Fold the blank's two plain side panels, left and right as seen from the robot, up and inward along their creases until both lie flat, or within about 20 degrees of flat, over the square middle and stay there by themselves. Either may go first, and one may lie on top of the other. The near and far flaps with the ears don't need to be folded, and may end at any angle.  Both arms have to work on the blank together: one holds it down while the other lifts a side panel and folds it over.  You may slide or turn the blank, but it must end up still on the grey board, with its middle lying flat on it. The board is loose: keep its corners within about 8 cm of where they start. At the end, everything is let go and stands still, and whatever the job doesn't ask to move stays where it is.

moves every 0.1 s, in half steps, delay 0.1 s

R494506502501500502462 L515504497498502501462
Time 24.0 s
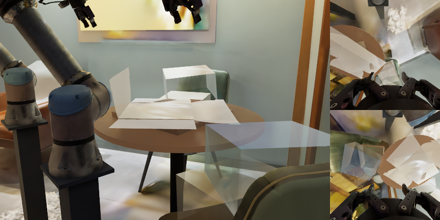C514 R524489499537588531439497579088 L409488641537588529439499579088

R490510502503500505462 L530510494494504502462
R475528505505502511462 L567524485488510504462
R462542509509502516490 L603534477482516505490
R449566514513504523473 L641552468474524508470
R436584517516506530487 L668566462468528510486
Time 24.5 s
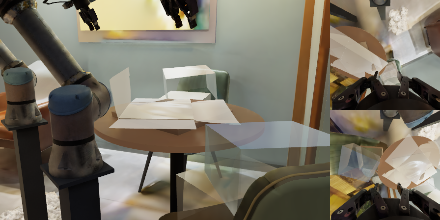C514 R520492500532589533440493580049 L418491639537590523443502582050

R429606517519506535500 L685582457464532511500
R426620520523508540500 L692592457462532512500
R426630520524508542500 L693602456462534512500
R428638518525508543500 L693608456462534512500
R432642518525508543500 L690616458461534510500
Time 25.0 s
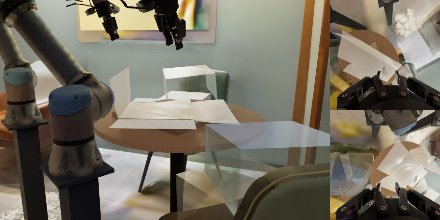C514 R510509502516590541446473580049 L445504633533595499457516589050

R436644517525508546500 L687622458461534510500
R441646517525508546500 L683630459461534510500
R444648514525508546500 L678636459461534510500
R449650514526508545500 L672644461462534512500
R453652513526508545500 L665652461462534512500
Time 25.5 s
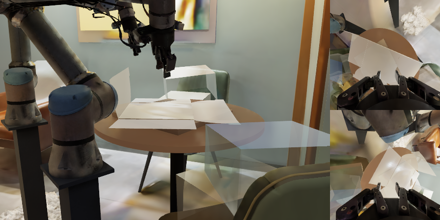C514 R501532505497585552459451577049 L473523627525594475471532590050

R457650512525506543500 L657660464460534513500
R462646512525506543500 L650666464460534513500
R470636509519506535500 L638674468462530512500
R474628508515504529500 L629680469465528509500
R480614506510504518500 L609676475474520508500
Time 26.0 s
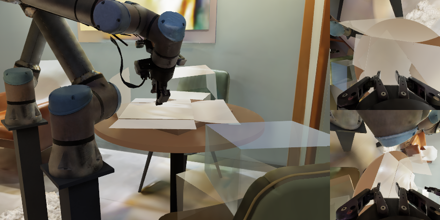C514 R496551506483577562472436572049 L494544622514588455483547587050

R483602504507502510500 L593670480483514504500
R488584504503502505500 L571650483490508502500
R491572501 L554632487496504501500
R494554502 L538604491
R497542502 L525580495
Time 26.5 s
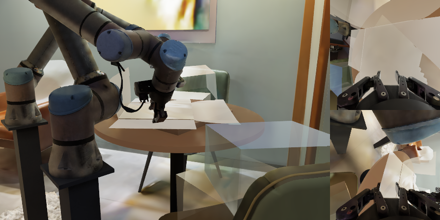C514 R493566507479574565477432570049 L507568619508584447488554583050

R498526501 L515552497
R498516501 L509532499
R500508500 L504518499
R500504500 L502510499
L502506499
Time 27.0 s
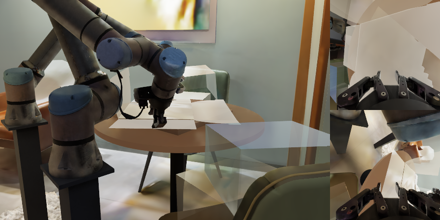C514 R493570507479573565477432570049 L509576619508584447488554583050

L501504497
hold
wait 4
R501512504 L503502501
R502522510 L507504500
R504540524 L507508500
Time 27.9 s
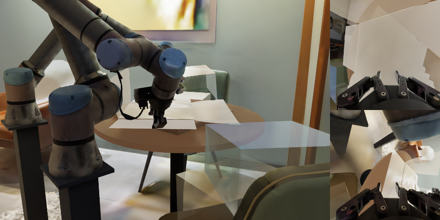C514 R493571507479573565477432570049 L509577618508584446488554583050

R505554535 L507512500
R505550545 L507510500
R505540553 L506508501
R503526549 L506506501
R502516542 L503504501
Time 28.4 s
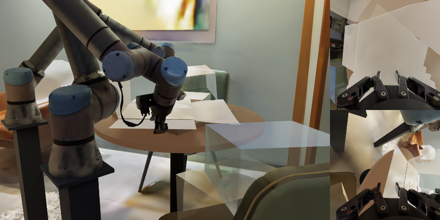C514 R494578513479573565477432570049 L510578618508584446488554583050

R500508529 L503504501
R500504517
R500502510
R499500506
hold
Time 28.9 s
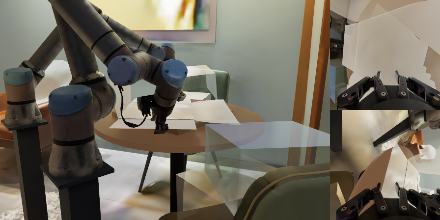C514 R495579516479573565477432570049 L510578618508584446488554583050

hold
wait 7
R500488500
R501476502
R502444510
R504418519
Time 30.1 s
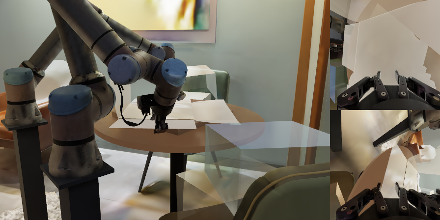C514 R494577517479573565477432570049 L510578618508584446488554583050

R505384543
R507360563498502501500
R515350592494506499500
R521346614492508498500
R528360639489512498500
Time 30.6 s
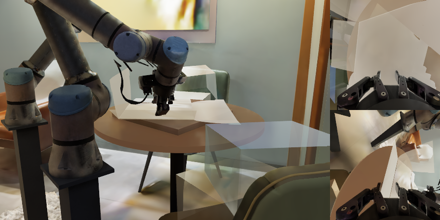C514 R496558525480574564478433571049 L510578618508584446488554583050

R535372656488514496500
R540398674487516495500
R542420687487516495500
R542452697485516496500
R541478703486516497500
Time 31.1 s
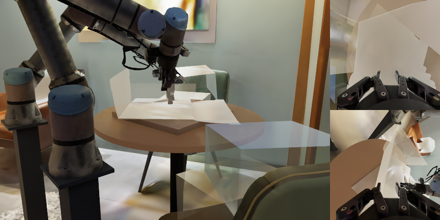C514 R502543546486579560482439577049 L510578618508584446488554583050

R536512704486516497500
R531540703486516497500
R522574694491512497500
R514598682493508497500
R509630650496506498500
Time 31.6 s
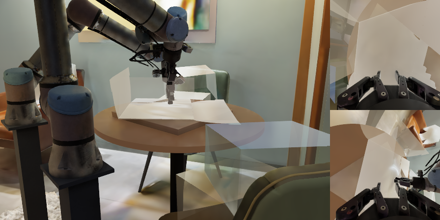C514 R508546579492583554487445583049 L510578618508584446488554583050

R505654620
R499652544
R497644478
R495616426
R495592394
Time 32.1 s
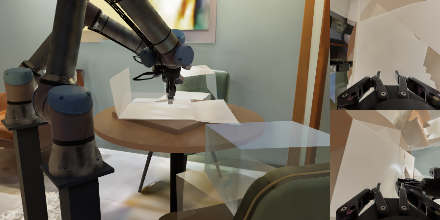C514 R508567589493584554488446583049 L510578618508584446488554583050

R494568392
R494552400
R497538422
R498530441
R498520462
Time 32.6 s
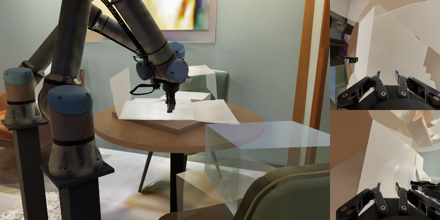C514 R507576575493584554489446583049 L510578618508584446488554583050

R500512478
R499506488
R501504494
hold
hold
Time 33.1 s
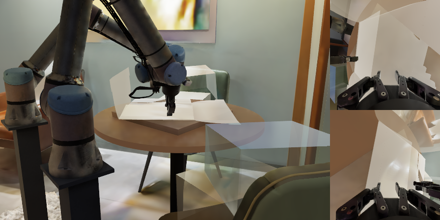C514 R507578572493584554489446583049 L510578618508584446488554583050

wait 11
R500502500 L498490504
R500504500 L496474508497500499500
R500504500 L479452536494496499500
R500504500 L462430565492494498500
R500504500 L440422607491490497500
R499504498 L420424638489488495500
L406438663488486496500
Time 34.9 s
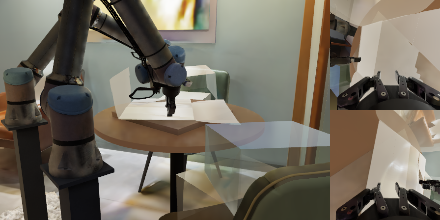C514 R507579571493584554489446583049 L505571627509582443486557581050

L395452679487486495500
L390468686487484495500
L386478691485484496500
L388496689485484496500
L387508688485484496500
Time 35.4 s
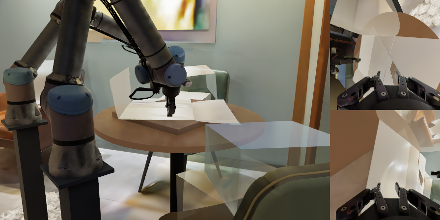C514 R507579571493584554488446583049 L491566651515578439481563576050

L395520675488488496500
L403528662491490497500
L418536635493494497500
L432540613496496498500
L449540584
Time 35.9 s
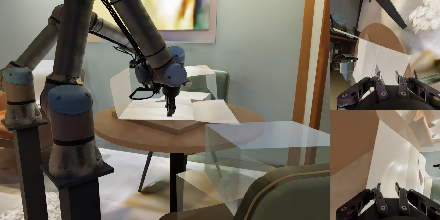C514 R507579571493584554488446583049 L475570678520574435478568570050

L463536559
L476526539
L487516524
L492508513
L496504508
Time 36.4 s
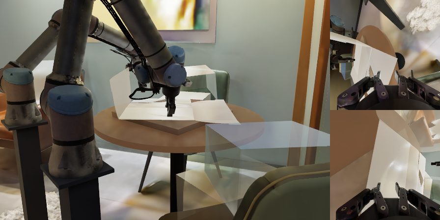C514 R507579571493584554488446583049 L471574685521573435478568570050

L496502505
L498500504
hold
hold
hold
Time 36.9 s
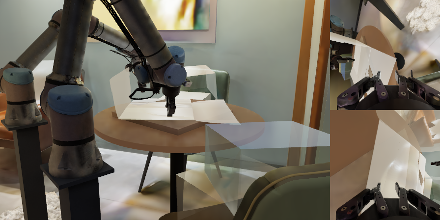C514 R507579571493584554488446583049 L470574685521573435478568570050

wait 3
L501512494
L500524490
L501542477
L501558463
L500552451
L500542444
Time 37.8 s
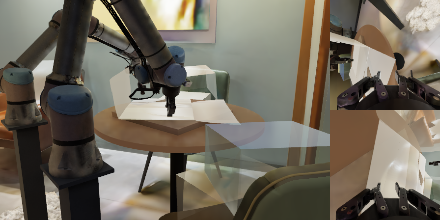C514 R507579571493584554488446583049 L470578683521573435478568570050

L501526448
L501510456
L500492468
L501478480
L501448484
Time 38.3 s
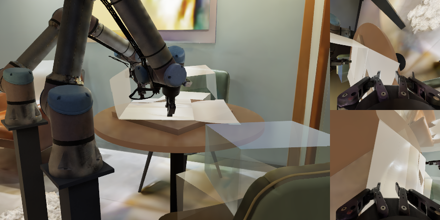C514 R507579571493584554488446583049 L470583676521573435478568570050

L501422487
L505388472
L509362460
L524346437503502501500
L538342418506504501500
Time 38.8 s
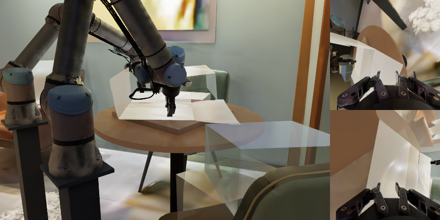C514 R507579571493584554488446583049 L470571674521573435478568570050

L559352399507508503500
L573364384508510502500
L590384374509512503500
L603398368511512502500
L610416361511512502500
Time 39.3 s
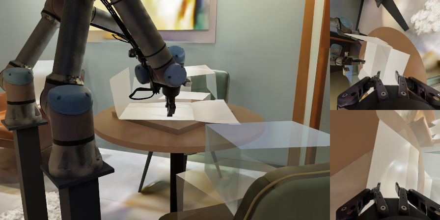C514 R507579571493584554488446583049 L481549657517576437480565573050

L617430356511512502500
L618448350513512501500
L617462346513512501500
L611482341513512501500
L605496335513512501500
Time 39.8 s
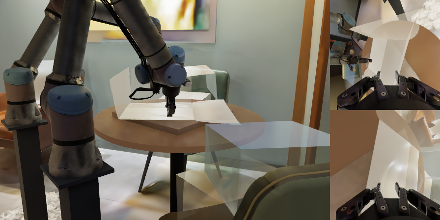C514 R507579571493584554488446583049 L496541637512580441483561578050

L587520330513512501500
L572540326513512501500
L545570330510510500500
L524590335507506500500
L510610359
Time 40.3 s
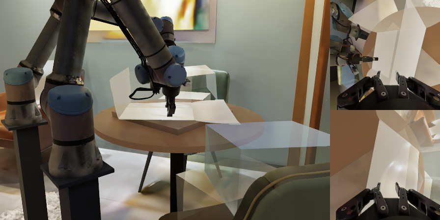C514 R507579571493584554488446583049 L510547610508584446488555583050

L500622381
L497624419
L496624449
L497614478
L497600495
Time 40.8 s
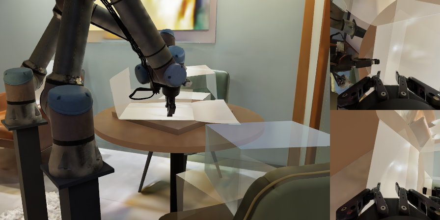C514 R507579571493584554488446583049 L510565596508584446489554583050

L498578504
L498558508
L498538508
L499524506
L498514504
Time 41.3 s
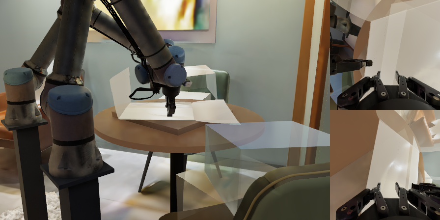C514 R507579571493584554488446583049 L510574597508584446489554583050

L498508501
L498504501
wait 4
R499488498 L500486500
R499472498 L501470502
R498434487 L502432513
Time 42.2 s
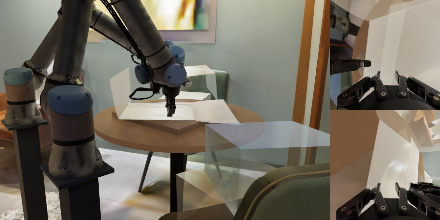C514 R507579571493584554489446583049 L510575597507584446488554583050

R500394476 L503392525
R501362446 L504356555
R500340420 L504336580
R498346402 L504342597
R496360393 L505354606
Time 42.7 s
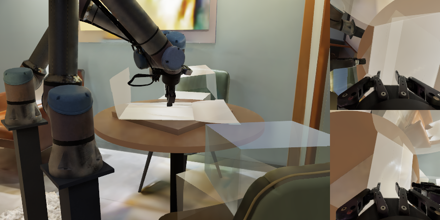C514 R507561564493584554489446583049 L510558604507584446488554583050

R494392407 L503386593
R495418423 L502412577
R496448449 L502442552
R497468468 L500468532
R499482484 L501482516
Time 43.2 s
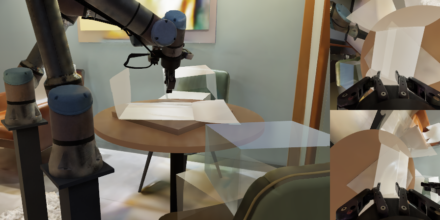C514 R507549553493584554489446583049 L510544616507584446489554583050

R500488493 L501490509
R501492497 L502494503
R501494497 L501496502
R502496499
hold
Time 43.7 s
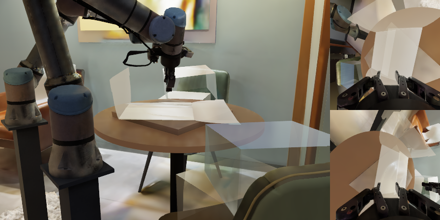C514 R506547551493584554489446583049 L511543617507584446489554583050

hold
hold
hold
hold
hold
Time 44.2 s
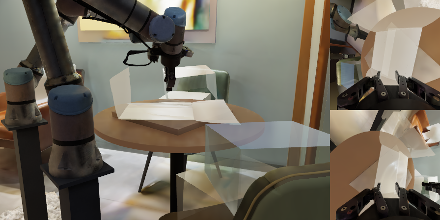C514 R507547551493584554488446583049 L511543617508584446489554583050

hold
hold
hold
hold
hold
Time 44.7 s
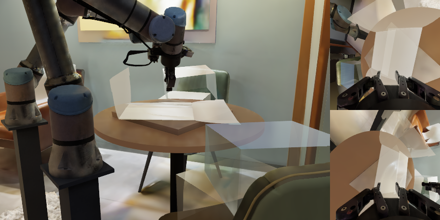C514 R507547551493584554488446583049 L511543617508584446489554583050

hold
hold
hold
hold
hold
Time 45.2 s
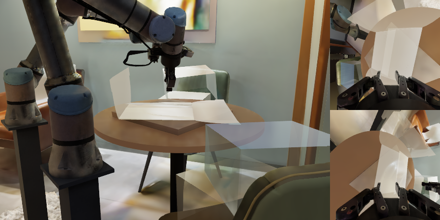C514 R507547551493584554489446583049 L511543617508584446489554583050

done
